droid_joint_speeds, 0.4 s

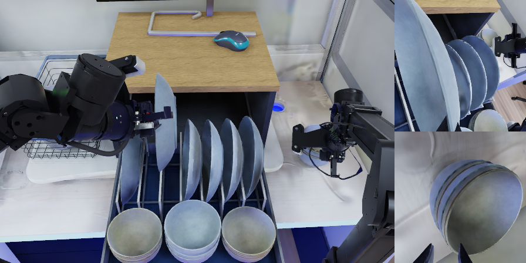R joints -13 80 56 -32 -2 -90, 349 -374 66, 49 -11 -87, 85 -17 50, 22. L joints -63 67 90 -58 -18 -41, 201 49 318, 58 -57 -58, -37 -82 44, 3. Camera -255 10 741, 71 -5 -70, -6 -100 1

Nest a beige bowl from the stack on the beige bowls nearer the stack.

[0.00, 0.16, -0.06, 0.23, -0.01, 0.00, 0.91, 0.29, -0.47, -1.11, 0.84, 0.30, 0.04, 1.00]
